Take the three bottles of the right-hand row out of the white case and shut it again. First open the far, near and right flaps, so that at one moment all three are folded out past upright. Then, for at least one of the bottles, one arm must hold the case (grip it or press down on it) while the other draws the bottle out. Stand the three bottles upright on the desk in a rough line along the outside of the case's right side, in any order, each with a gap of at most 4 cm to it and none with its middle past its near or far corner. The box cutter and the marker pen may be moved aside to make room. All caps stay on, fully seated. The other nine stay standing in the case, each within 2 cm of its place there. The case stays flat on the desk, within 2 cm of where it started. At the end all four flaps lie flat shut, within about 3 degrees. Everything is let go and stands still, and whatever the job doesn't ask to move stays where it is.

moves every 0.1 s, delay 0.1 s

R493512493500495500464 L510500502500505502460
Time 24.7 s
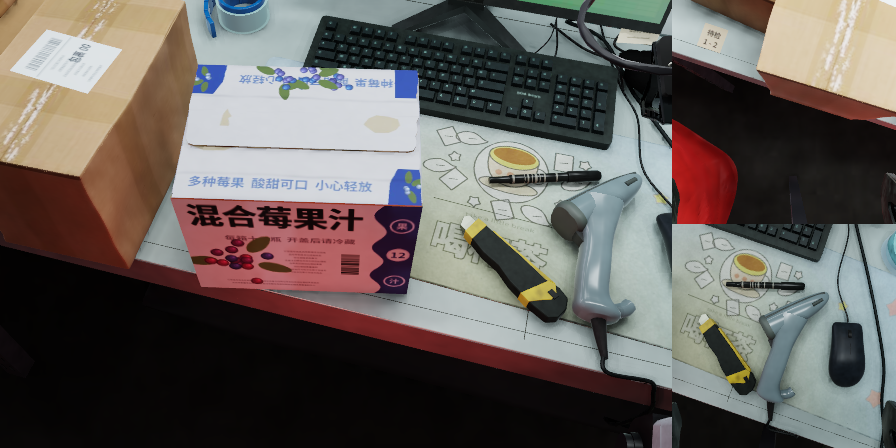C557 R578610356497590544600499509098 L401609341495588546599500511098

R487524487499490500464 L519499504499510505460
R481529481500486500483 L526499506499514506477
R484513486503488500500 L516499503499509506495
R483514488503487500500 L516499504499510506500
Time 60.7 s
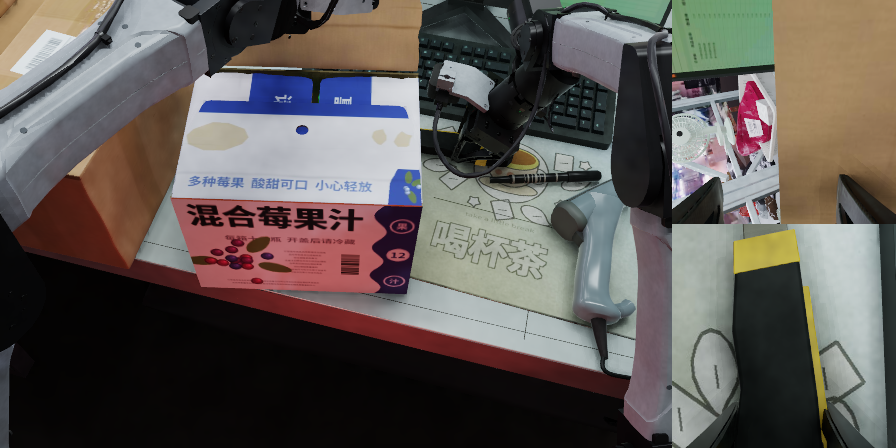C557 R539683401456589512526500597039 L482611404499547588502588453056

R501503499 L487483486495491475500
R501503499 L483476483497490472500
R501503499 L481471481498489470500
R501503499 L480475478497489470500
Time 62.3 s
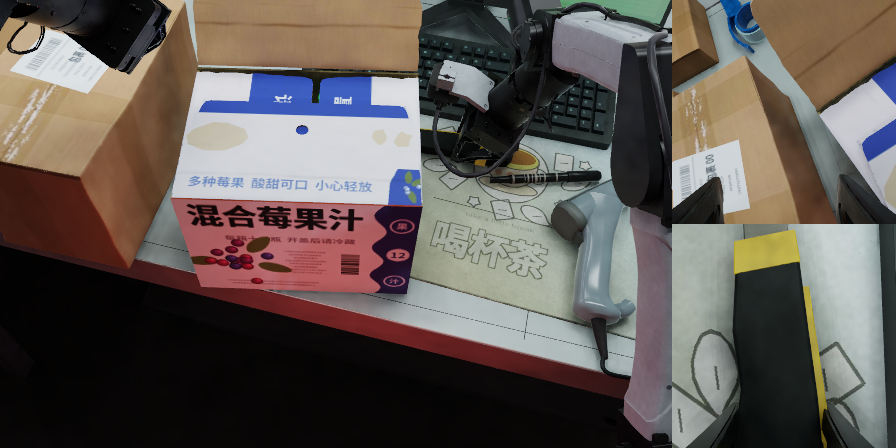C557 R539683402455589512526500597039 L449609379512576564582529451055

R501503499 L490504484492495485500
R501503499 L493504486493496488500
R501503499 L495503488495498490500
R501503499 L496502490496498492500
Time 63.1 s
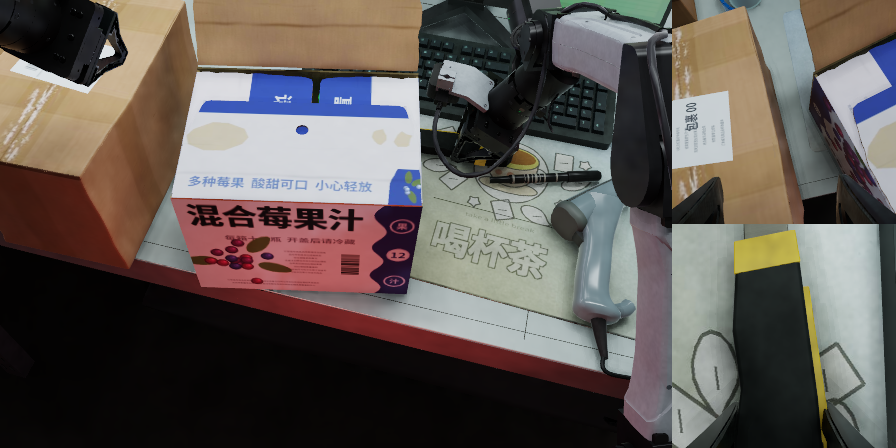C557 R539683402455589512526500597039 L441611373520580556590507457055

R502503499 L498501492498499495500
R502503499 L501501494498500496500
R501503499 L502501496499500497500
R501503499 L502501497
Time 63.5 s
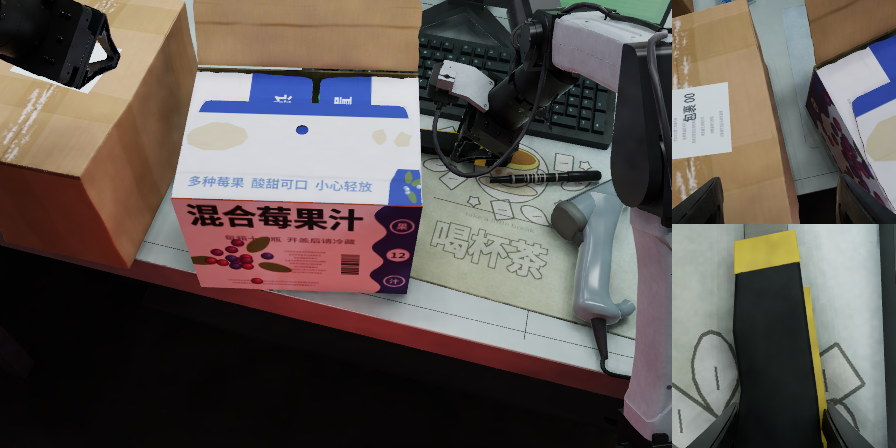C557 R539683402455589512526500597039 L440611372522580555591504458055

R501503499 L502501497
R502503499 L501500497
R502503499 L501500497
R502503499 L502499498
R501503499 L501500498
R502503499 L501500498
R502503499 L501500498
R502503499 L502500498
R502503499 L501500498
R502503499 L501499498
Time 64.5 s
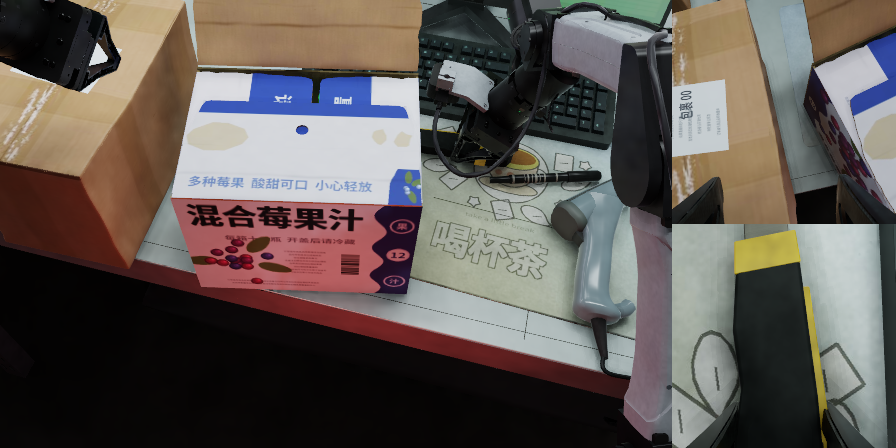C557 R539683402455589512526501597039 L440612371522581555591503458055

R502503499 L501499498
R502503499
R502503499
R502503499500500499514
R502503499500500499511
R502503498500500499509
R503502499
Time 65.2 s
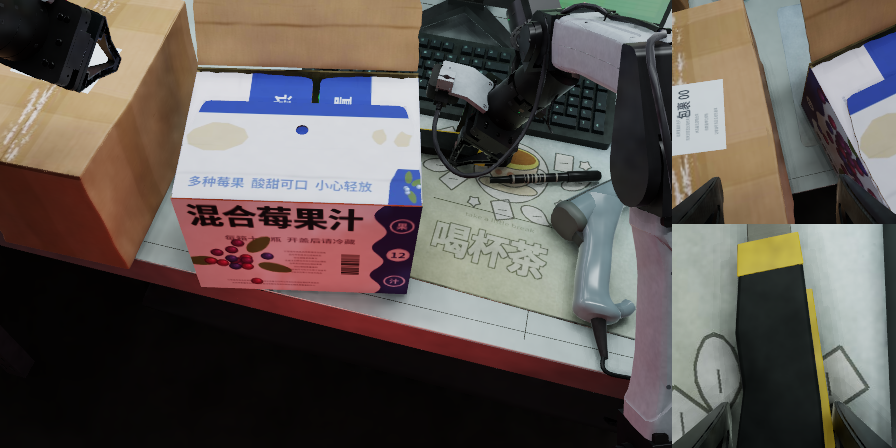C557 R539683401454588511526501597049 L440611371523580555591502458055

R503502499
R503502499
R506479499
R508457499
R510434502503500497504
R511416512510500496500
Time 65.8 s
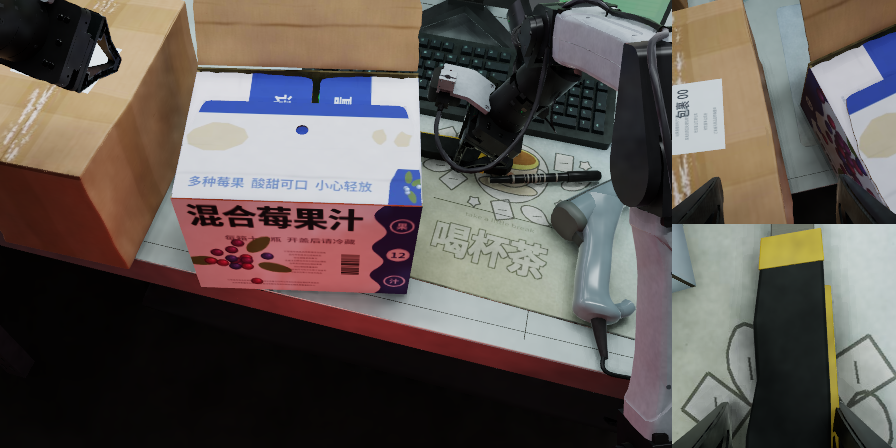C557 R539679396455590501525511596050 L440612370523580555591502458055

R509427517514500496500
R510421513515500496500
R512415505513499495500
R510427507514499495500
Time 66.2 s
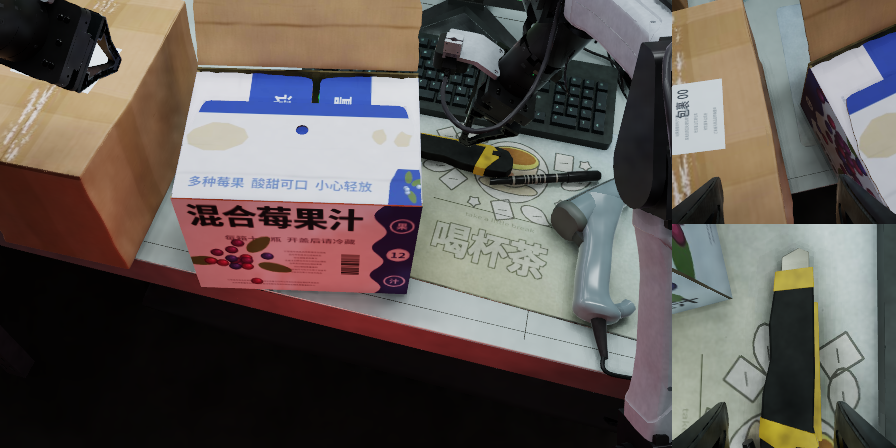C557 R540666397457590501525510596052 L440612370523580555591502458055

R508421505516497500500
R507416495513494503500
R506429497512495503500
R503429494516493506500
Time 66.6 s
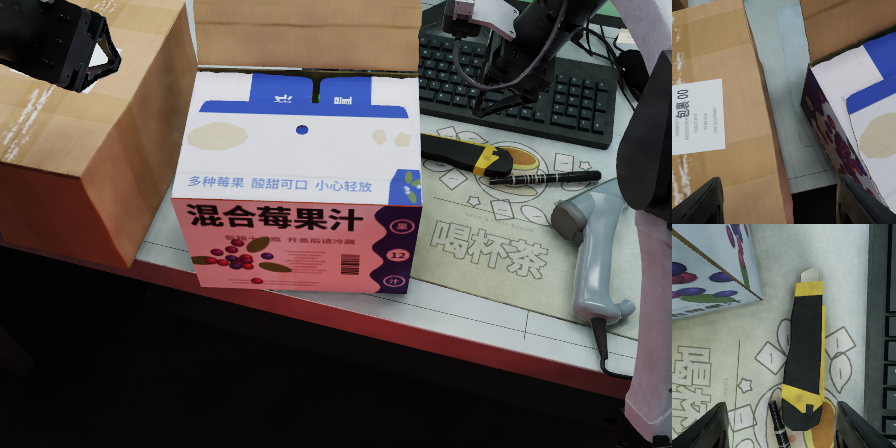C557 R541646395457590503520507598052 L440612370523580555591502458055

R502431480514491508500
R491433474513489507500
R481436474515490507500
R474446473513490506500
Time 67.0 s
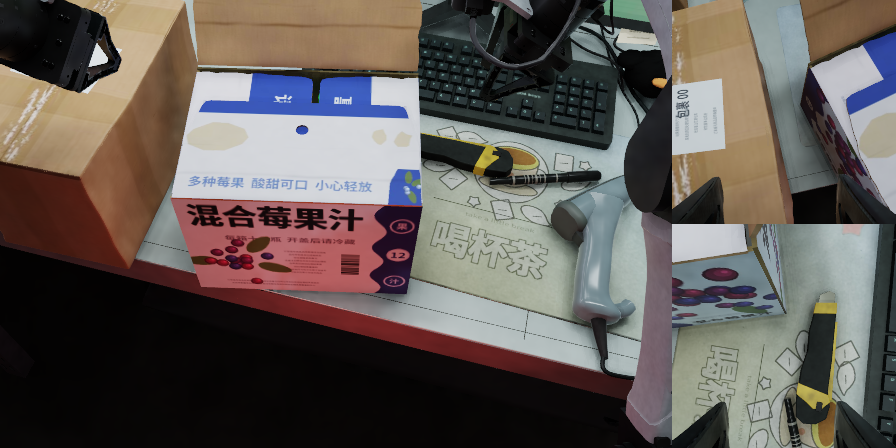C557 R539636389451587501512505599052 L440612370523580555591502458055

R479459476509493504500
R476471478506494502500
R472477480503496501500
R465478478502496501500
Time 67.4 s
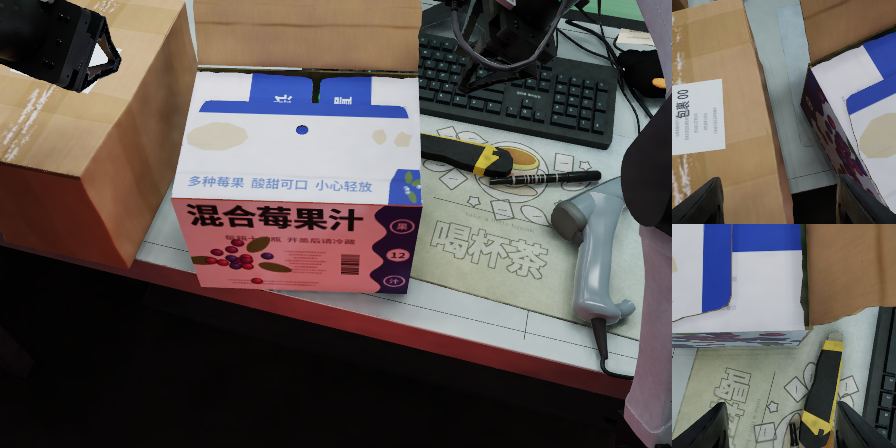C557 R529631384448586499502502600052 L440612370523580555591502458055

R475478484503498501500
R476479489503501501500
R472481492503502501500
R467483491502502500500
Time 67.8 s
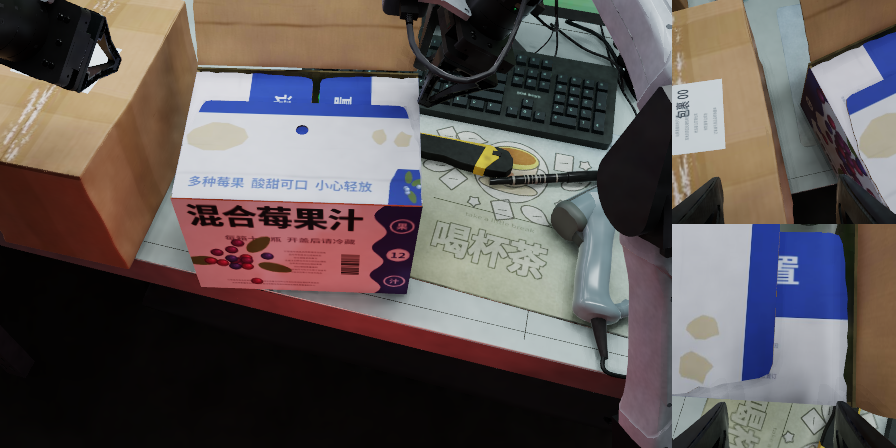C557 R518629379448585495497505600052 L440612370523580555591502458055

R473487494
R479491498502503499500
R484492500502504499500
R486492501503503499500
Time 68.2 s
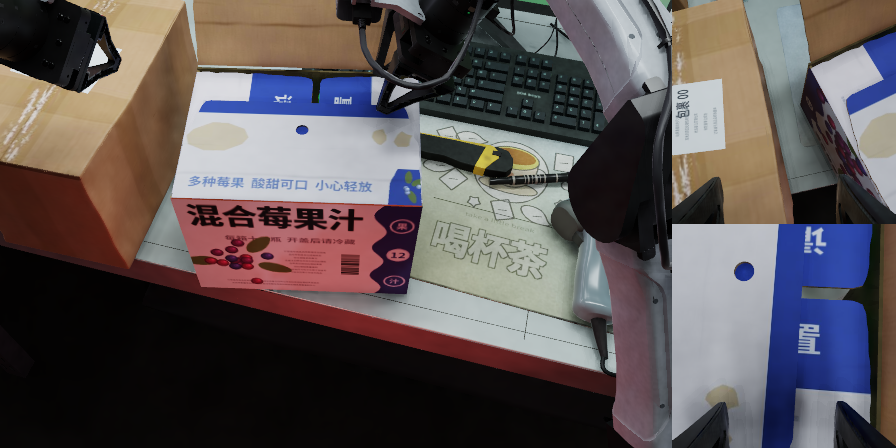C557 R508630376448585492496507600052 L440612371523580555591502458055

R487491501504503499500
R490490503504503499500
R492489503505503500500
R494489503504503500500
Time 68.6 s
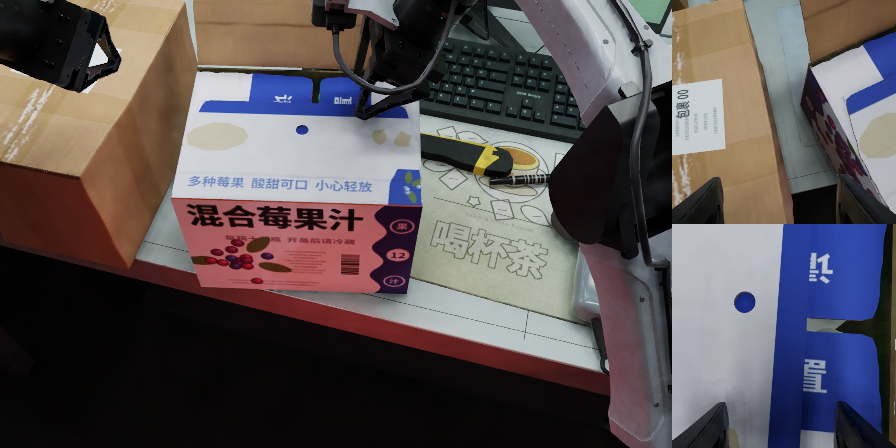C557 R503631376449585491496508600052 L440612371523580555591502458055

R495490502504502499500
R495490502504502499500
R495491501504502499500
R498488501504502499500
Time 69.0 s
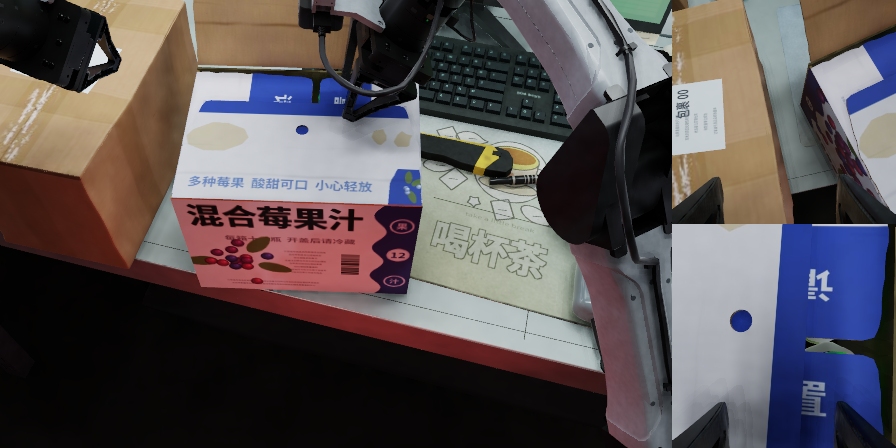C557 R500632376449585490496509599052 L440612371523580555591502458055

R500487502505502500500
R502487503505503500500
R503487503505503500500
R504488501504502499500
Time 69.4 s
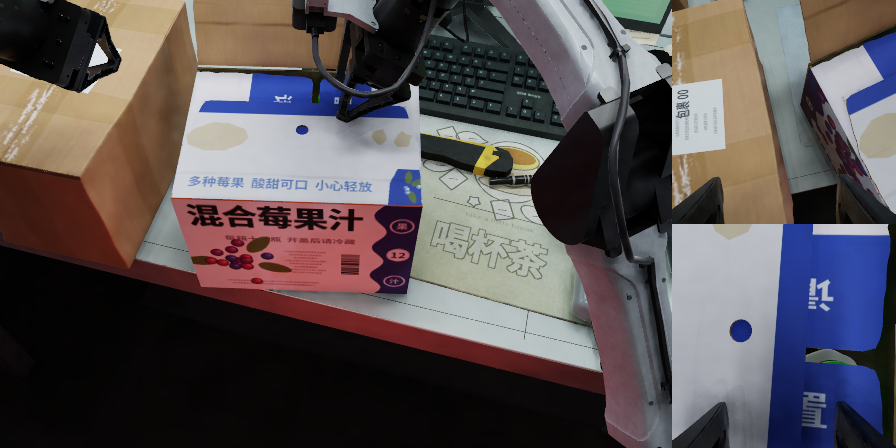C557 R499632376449585490496509600052 L440612371523580555591502458055

R504488501504502499500
R504488501504502499500
R503487502505502500500
R503488502505502500500
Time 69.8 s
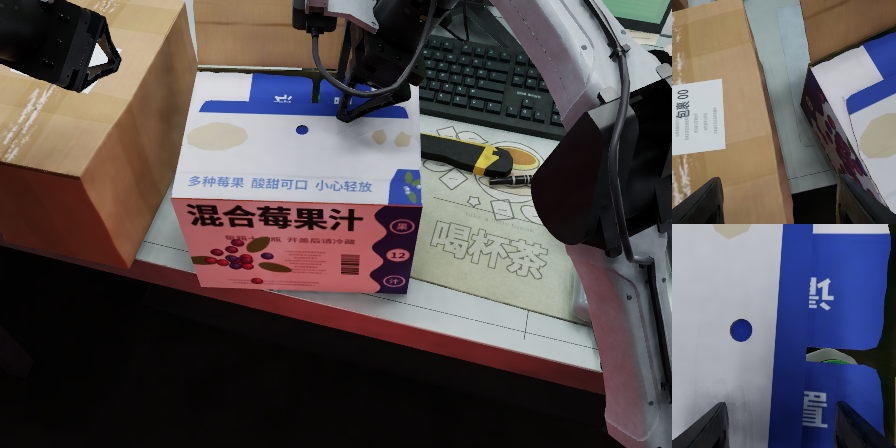C557 R499632376449585490496509599052 L440612371523580555591502458055

R503488502504502500500
R504488501504502499500
R504488501504502499500
R504488501504502500500
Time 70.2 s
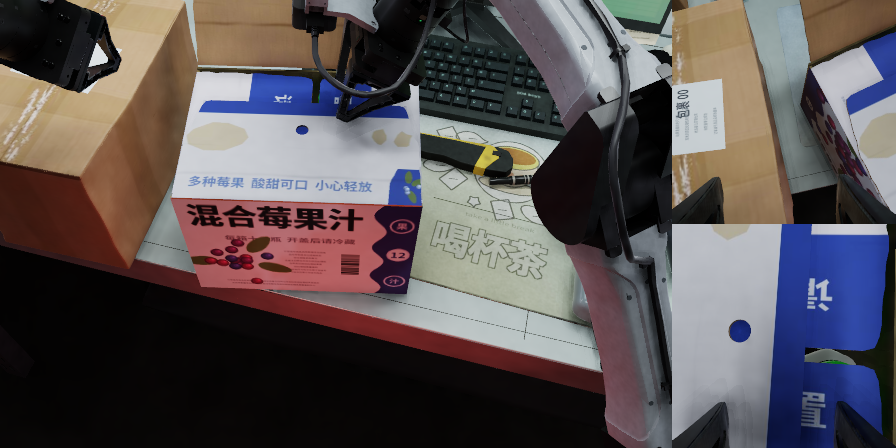C557 R499632376449585490496509600052 L440612371523580555591502458055

R503487502504502500500
R503488501504502500500
R503487502504502500500
R503488501504502500500
R503487502504502500500
R503487502504502500500
R503487502505502500500
R503487502505502500500
R503487501504502500500
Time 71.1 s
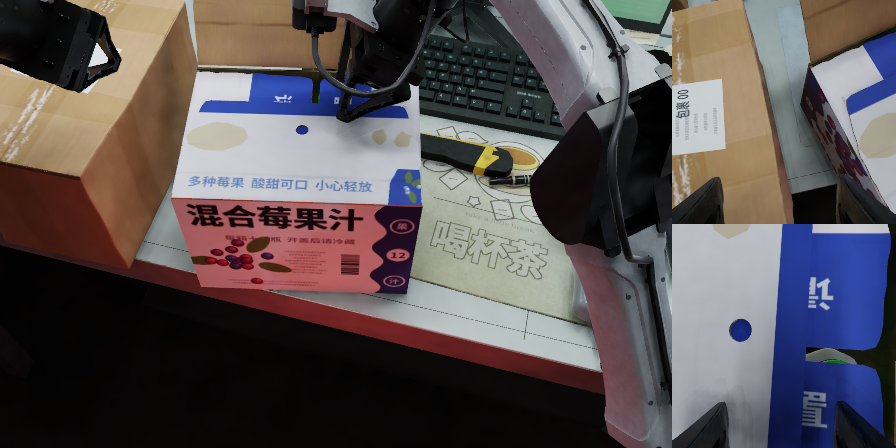C557 R499632376449586490496509600052 L440611371523580555591502458055

R504487501504502500500
R504487501504502500500
R504487501504502500500
R503487501504502500500
R502494500504502497500
R501501499504501494500
R501505497503501494500
R501508498501501494500
R504508497500501494500
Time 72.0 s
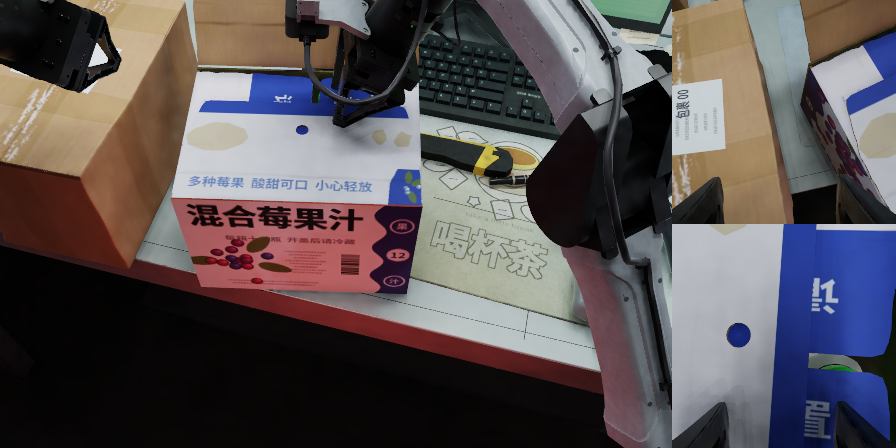C557 R498635375452587490496509600052 L440611371523580555591502458055

R504507498499501495500
R504508494498501495500
R504508491497502496500
R504508488497502496500
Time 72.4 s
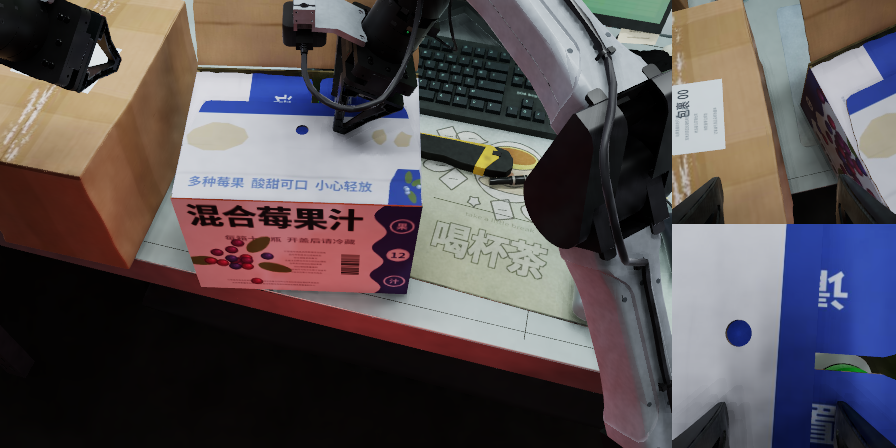C557 R498636375454588490496509600052 L440611371523580555591502458055

R504508485497501495500
R503508484497501495500
R503508482496501495500
R503508480496501495500
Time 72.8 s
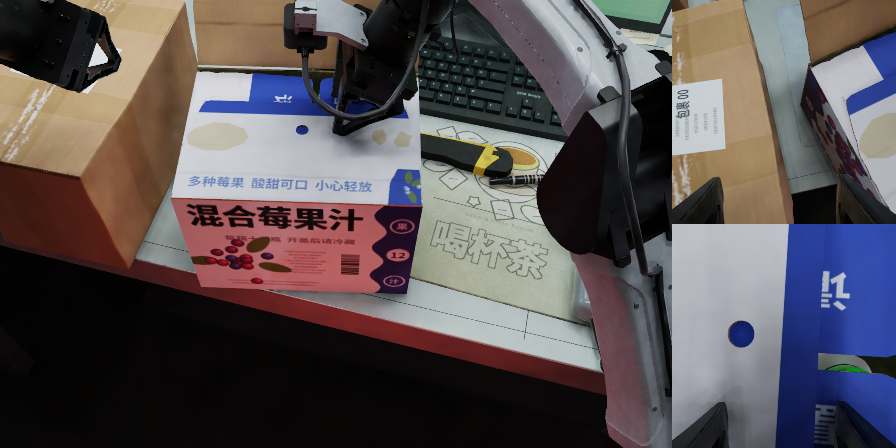C557 R498636374453588492496507600053 L440611371523580555591502458055

R503508480496501495500
R503508482496501495500
R504508486496501495500
R504508487495501495500
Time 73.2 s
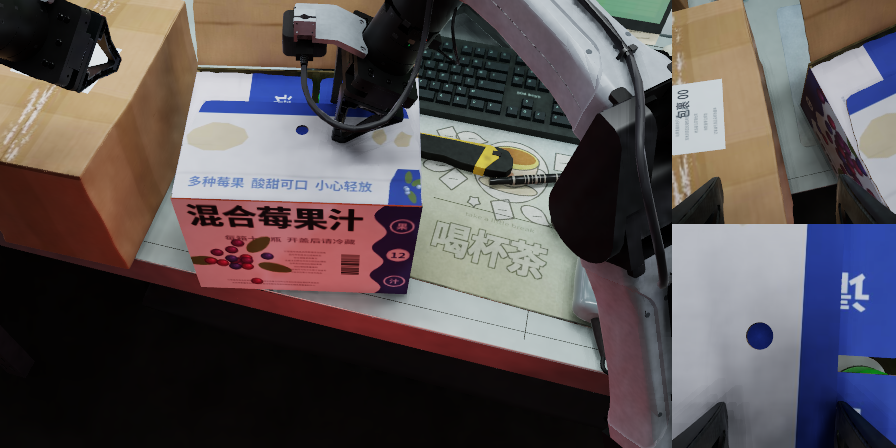C557 R498636372453588492497507600053 L440611371523580555591502458055

R504508487495501494500
R504508487495501494500
R504508487495500495500
R503508487496500495500
R504508487496500495500
R504500487495501495500
R504492487495500495500
R504481487497501498500
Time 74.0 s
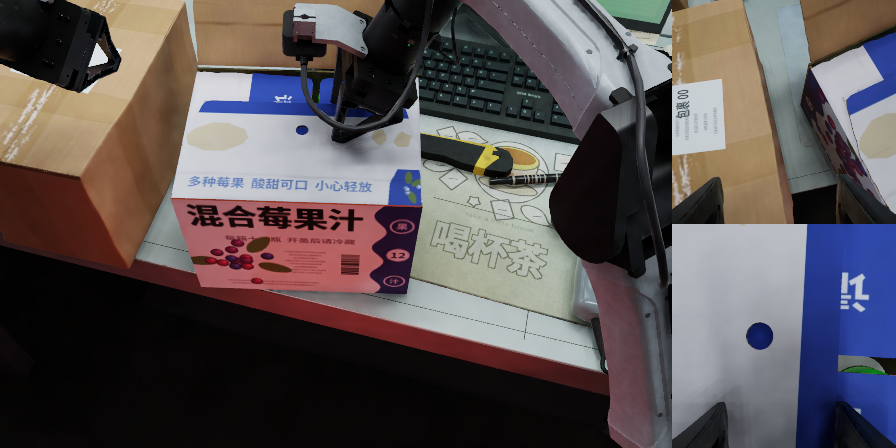C557 R498636371454588491496508600053 L440611371523580555591502458055

R504473489500501502500
R504464490502501506500
R504457489502501508500
R503463504498505514500
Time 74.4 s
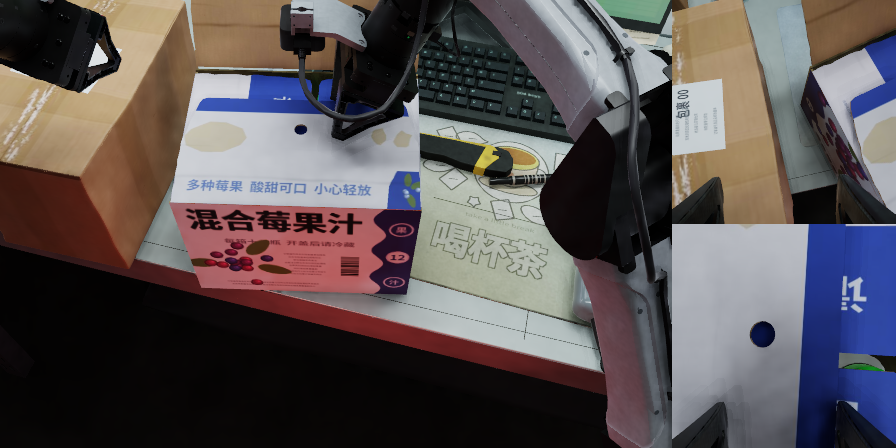C557 R498632371454588491496508600053 L440611371523580555591502458055

R503472519495509518500
R501482517494507515500
R500500513488506513500
R498511509484504513500
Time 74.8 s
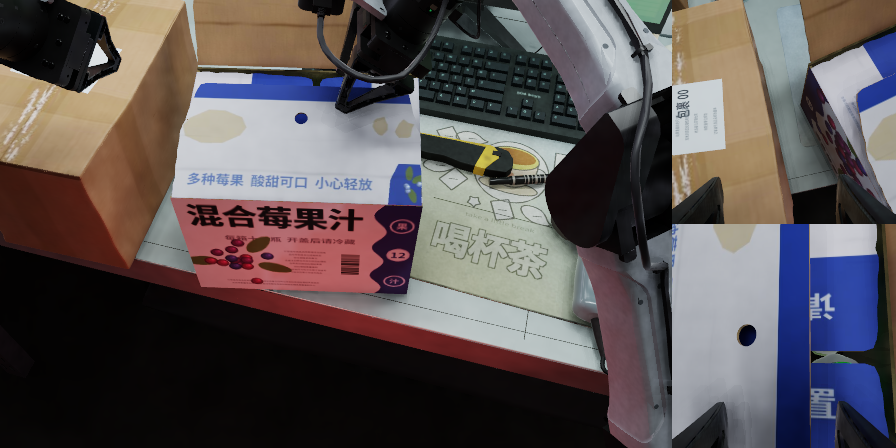C557 R499627375442581489501514599053 L440611371523580555591502458055

R499516503481505514500
R501521499478506514500
R503511485482506514500
R505500475487506513500
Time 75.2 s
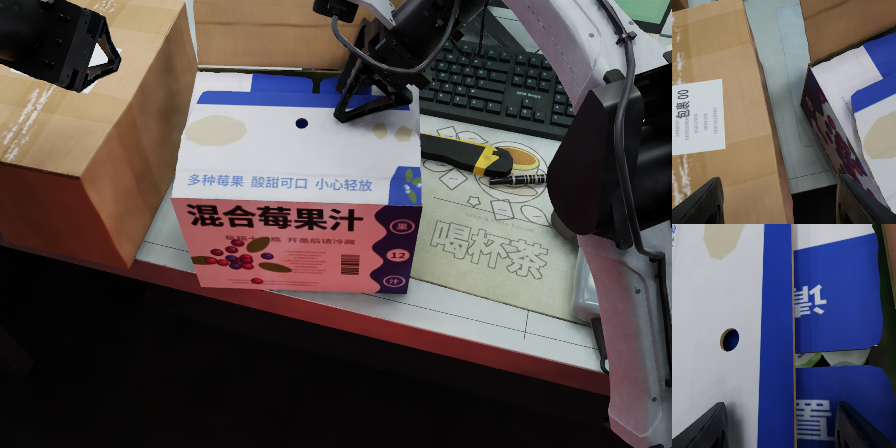C557 R499633376427565478502534594053 L440611371523580555591502458055

R506488474492505508500
R505476477494505506500
R504465480499504505500
R504452478504504505500
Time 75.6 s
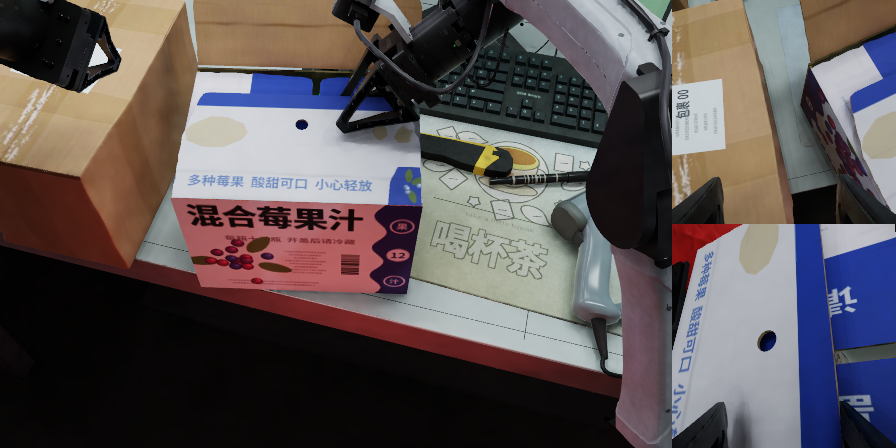C557 R499633372422558478503539592053 L440611371523580555591502458055

R504447476506503505500
R503446466507502504500
R502453459508501502500
R501459455508500500500
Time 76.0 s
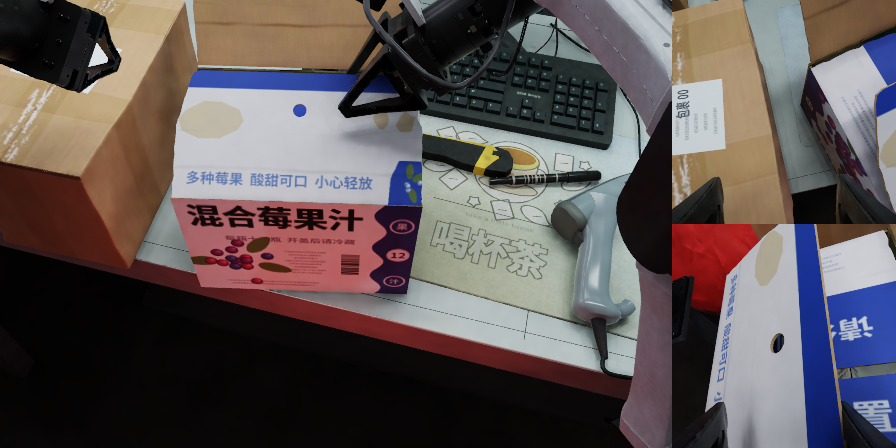C557 R500621367420557483504533594053 L440611371523580555591502458055

R501469466507500500500
R503474467511501498500
R504479464515501497500
R504478456516501495500
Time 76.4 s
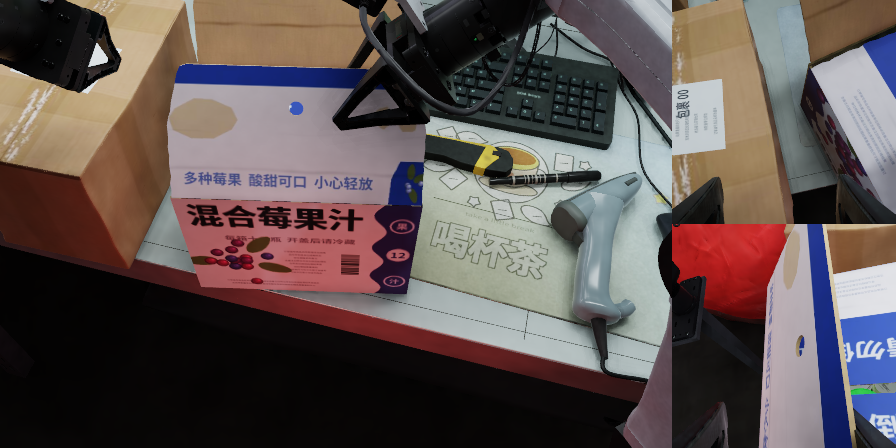C557 R499613355420559488502523597053 L440611371523580555591502458055

R504483452516501494500 L514501496497498499500
R504490455515502493500 L528502491495496497500
R506496458515503492500 L540503487494494496500
R506498470511503493500 L533500491495494497500
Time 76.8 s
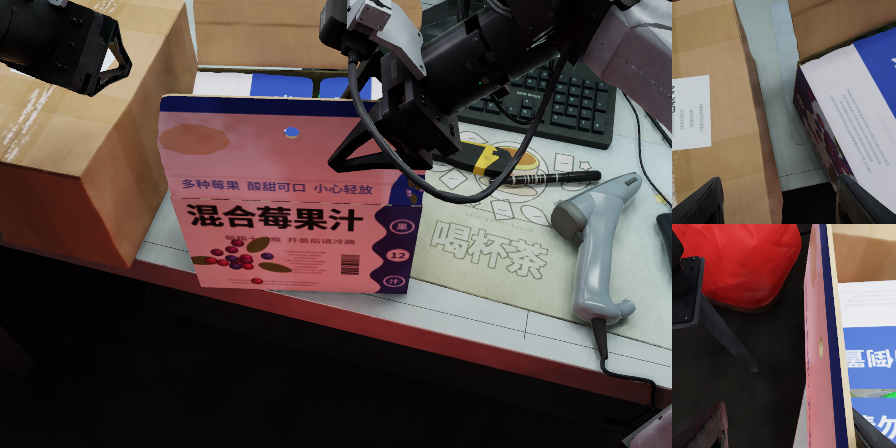C557 R498610341424564494500509600053 L445612369524582553591499459055

R508502472510505492500 L531503492494491497500
R508507471509505492500 L533504494494490497500
R508510464509505491500 L541507494493490496500
R509505475508506493500 L531508497494491497500
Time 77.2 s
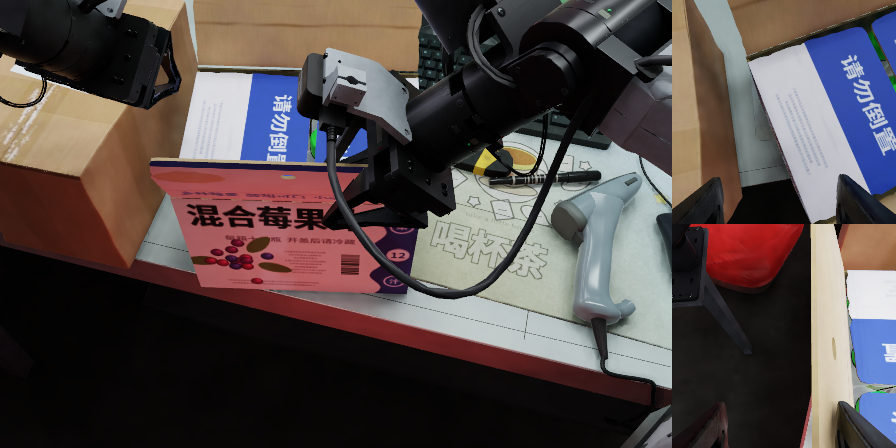C557 R497613329430571497498502600053 L457613364525584549593493464055

R509510480508507493500 L531509499494490497500
R509517481509507491500 L534510499493489497500
R509524476509507489500 L542513498492490496500
R510515485509507493500 L532512500494491497500
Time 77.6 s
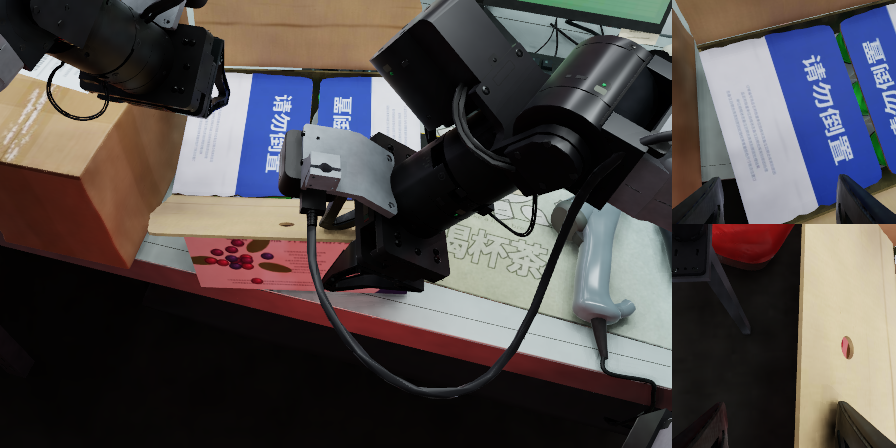C557 R497621317439580501496496600053 L470616361525586544595487473055

R512493498507513497500 L531513501494491498500
R513473507505517500500 L534513503494491499500
R514460507504520502500 L542517502493491500500
R508458509505517505500 L533517502494493500500
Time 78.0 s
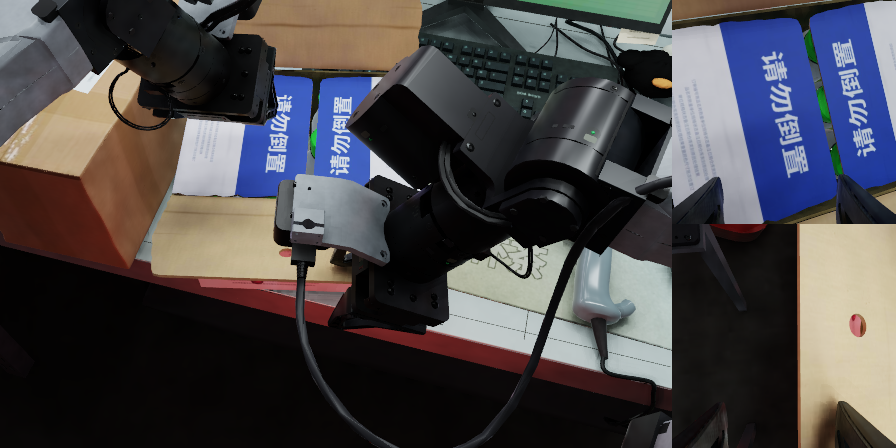C557 R499622314446584507504495600053 L478620361524588541596483480055

R509464509504517505500 L531520503495493501500
R512469509503518503500 L531520504495492501500
R512469508504518503500 L535523504495493502500
R509472508504516504500 L530523503495494502500
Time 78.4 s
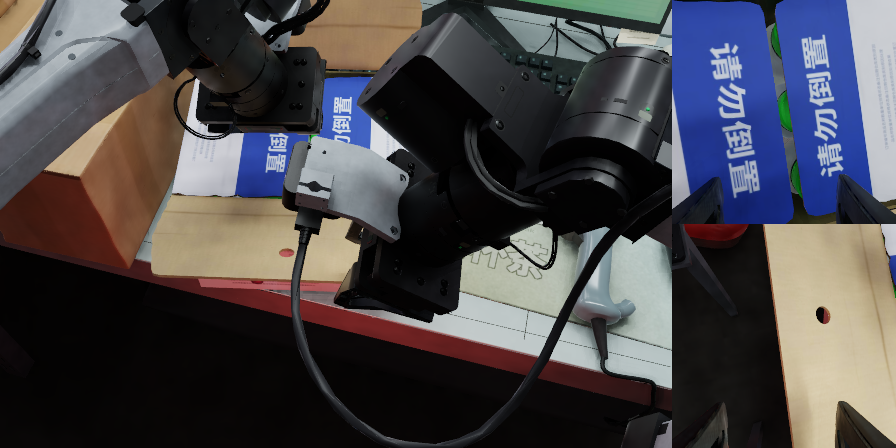C557 R501614315448584514517494598053 L489625361522590536597481487055

R513475511504519504500 L518516502497495502500
R517477514504521503500 L509507501499497501500
R518477514504520503500 L506501501
R517478514505518504500 L506501501
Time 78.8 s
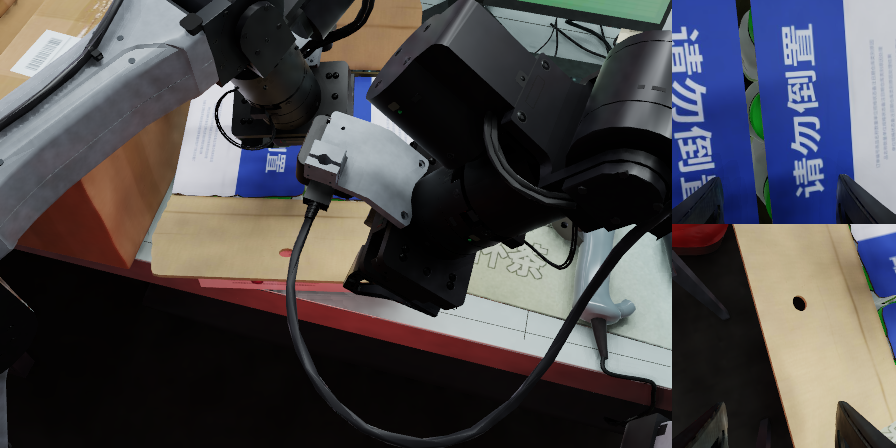C557 R505610316452585523534494594053 L493630361520592533598481492055

R516480513505516504500 L505501501
R515482511505514504500 L505502501
R515481511505513505500 L505502501
R515481510505512505500 L505502501
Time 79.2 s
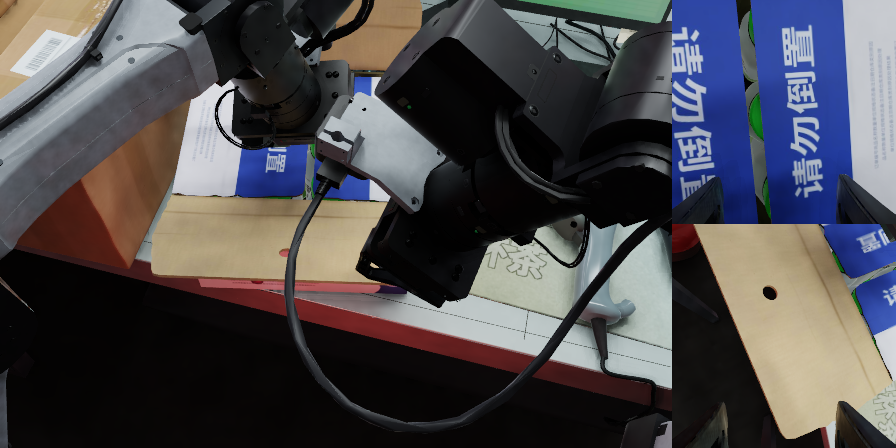C557 R507609318455585528543493590053 L493630361521592534598481492055

R516480510505512505500 L505502501
R516479510505511505500 L505502501
R514479508505509505500 L505502501
R511480507506507506500 L505503500
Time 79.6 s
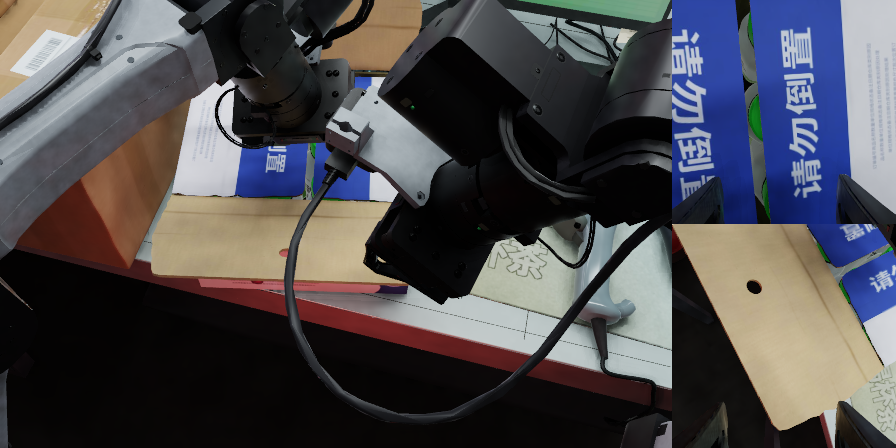C557 R509609319458586530549493587053 L494629361521592534598481492055

R510482507506505506500 L503504500
R510482506506505505500 L501503500
R510482506505504505500
R509482506505504505500
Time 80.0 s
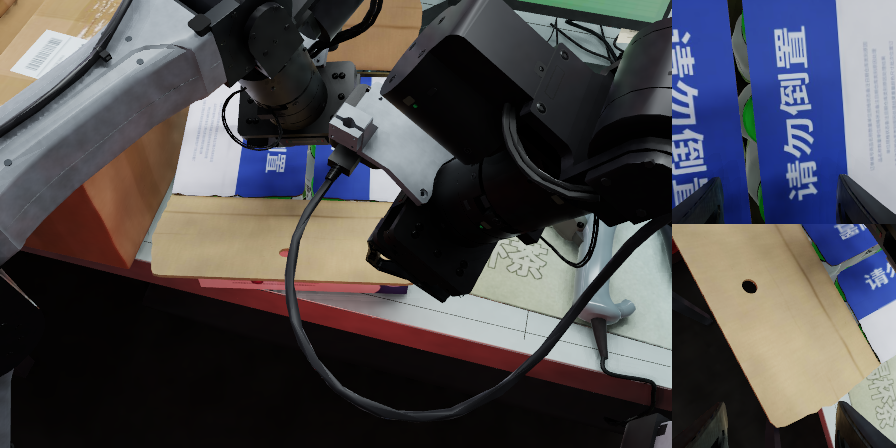C557 R509609320459586531550493586053 L495630361520592534598482492055

R509482506505504506500
R509482505505504505500
R509483505505504505500
R509483505505504505500
R509483505505504505500
R509483505505504505500
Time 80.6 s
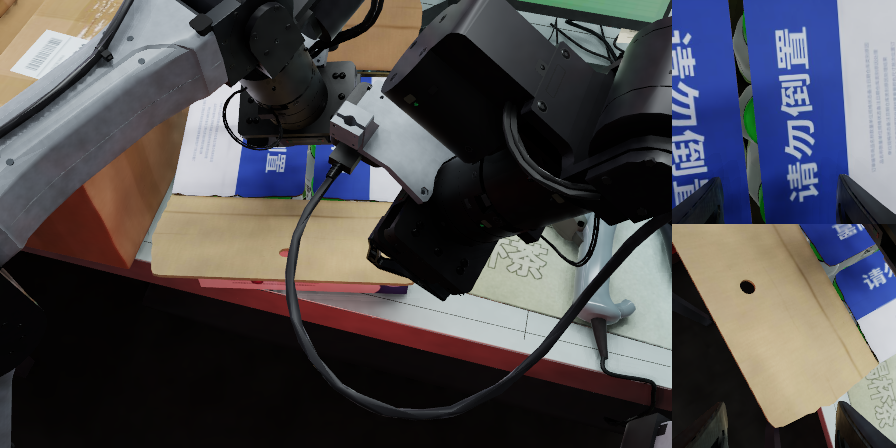C557 R509609320459586531550493586053 L494630361519592534598482492055

R509483505505504505500
R508484505505503505500
R506488503504503504500
R502494502502502502500
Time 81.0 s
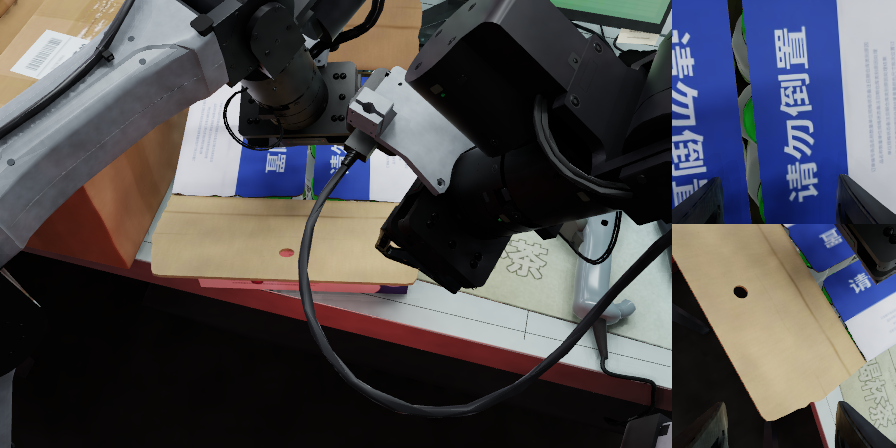C557 R511605321457583535553492585053 L495630361519592534598482492055

R500498502
R499499501
R499499501
R499499501
R499499501
R499499501
R499499501
R499499501
hold
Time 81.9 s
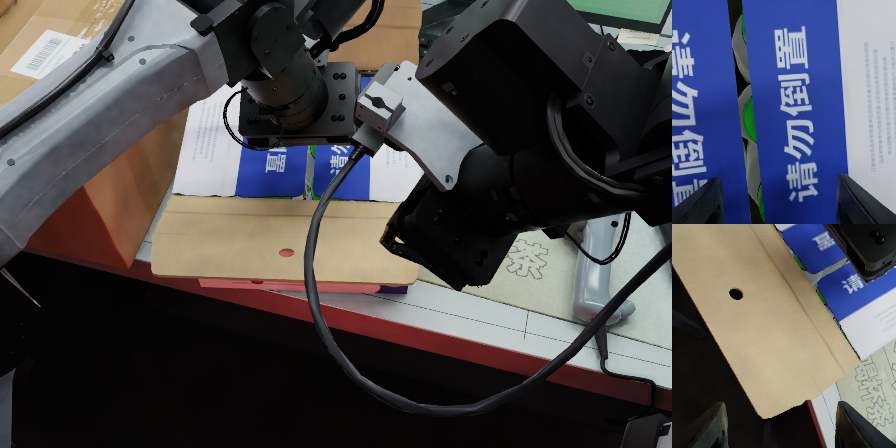C557 R512605321456582537554491584053 L495630361519592534598482492055

hold
hold
L501508501
L502517502498500500500
L502522501
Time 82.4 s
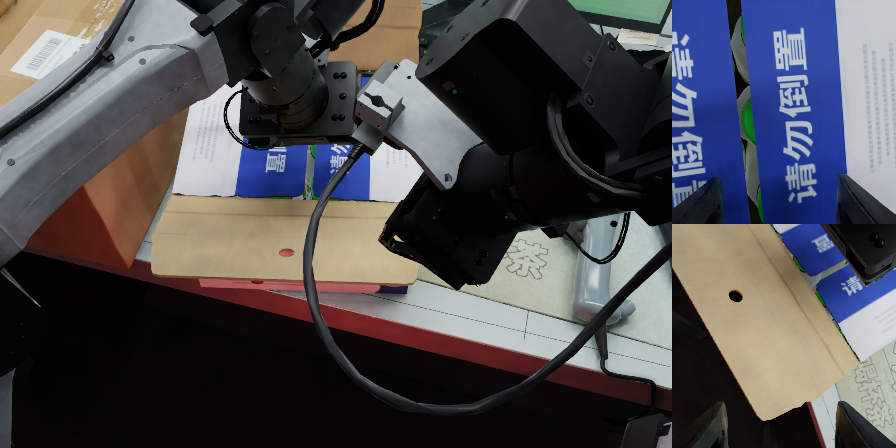C557 R512604321456582537554491584053 L495630362520591535598481492055

L500525498497500502500
L500525496497500502500
L500524495497500501500
L501521495
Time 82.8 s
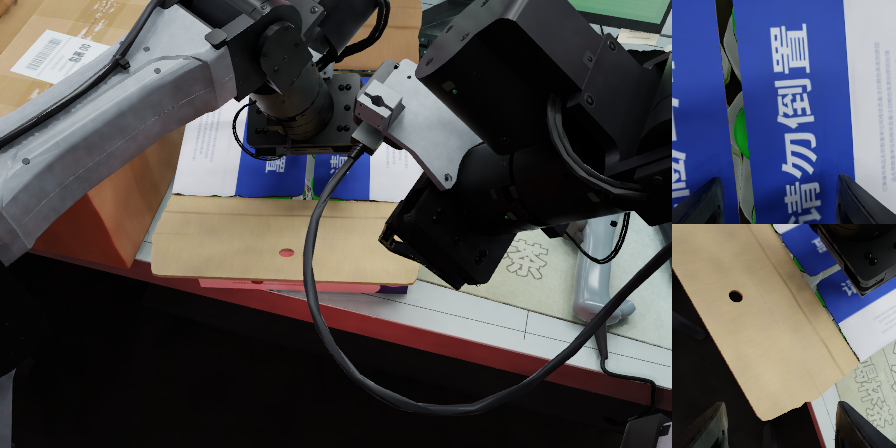C557 R512604321456582537554491584053 L496635362520592534598482492055

L502521493
L505522492496500501500
L508523491495501502500
L507523492495501502500
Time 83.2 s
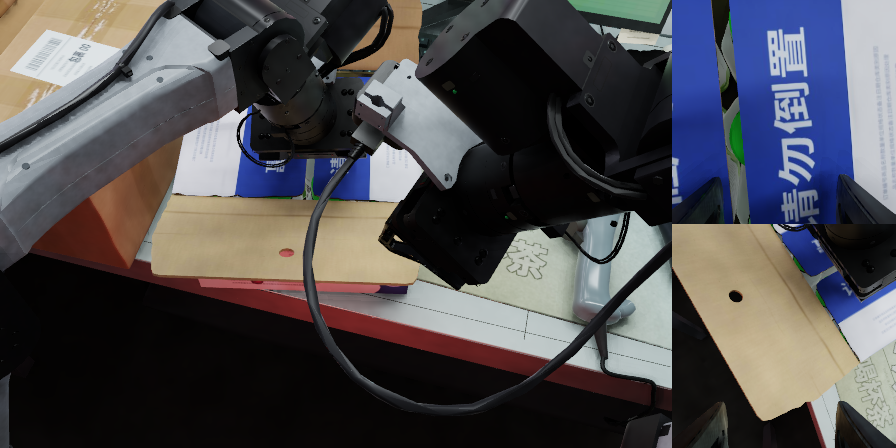C557 R512604321456582537554491584053 L497636363519591538598482492055

L510523492494501501500
L513523492494501500500
L514523491493502500500
L517523491493502500500
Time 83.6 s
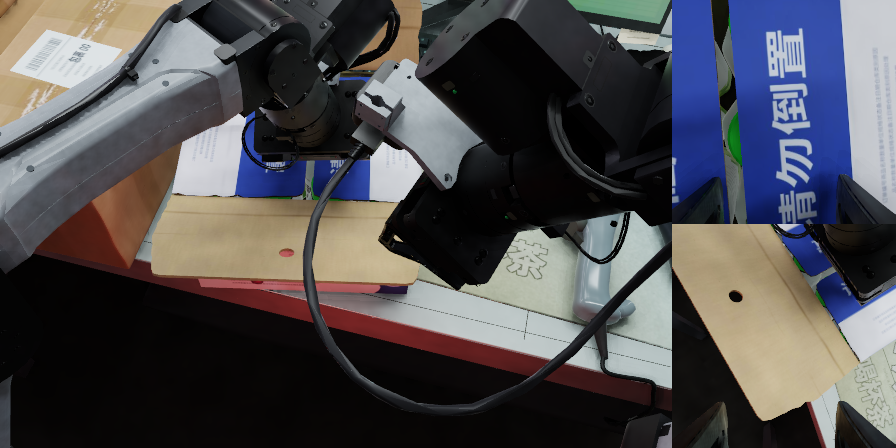C557 R512604321456582537554491584053 L497636363518590539598484493055

L518523491493502500500
L517523491492502500500
L511517493494502499500
L511514493495502498500
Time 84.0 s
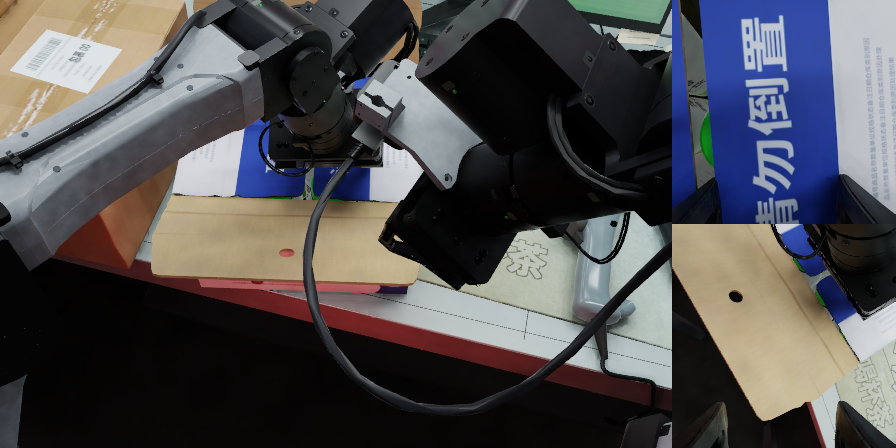C557 R512604321456582537554491584053 L500638362516591538599485494055

L510514493495503498500
L510514493495503498500
L510514493495503498500
L511514493495503498500
L510514493495503498500
L510514493495503498500
L509507494495504497500
L507500496495504495500
L506492496495505491500
L505485496496507488500
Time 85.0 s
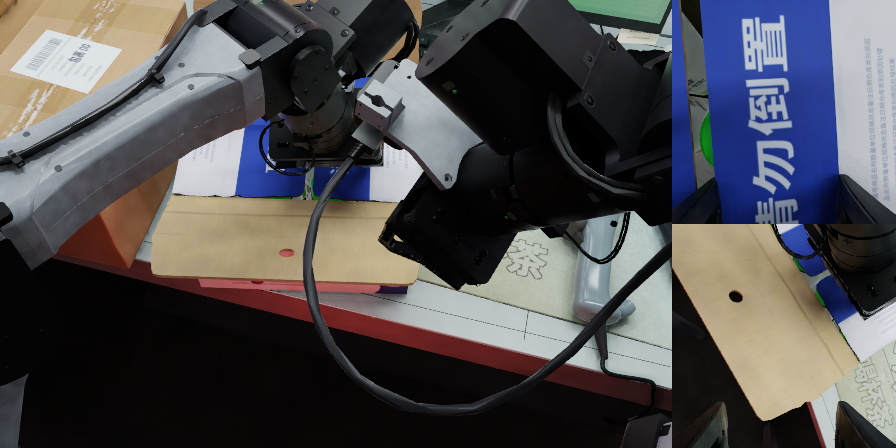C557 R512604321456582537554491584053 L500638362517592536599484494055

L506473495499510482500
L507461493502512477500
L511451492506514473500
L515444491508516471500
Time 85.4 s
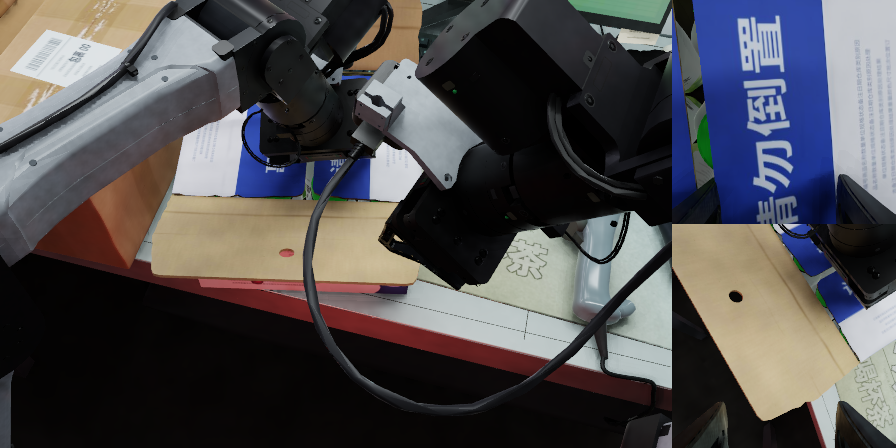C557 R512604321456582537554491584053 L500635363529589534596472491055

L523444489510518472500
L529451485509519474500
L530465483506517480500
L531471484505514483500
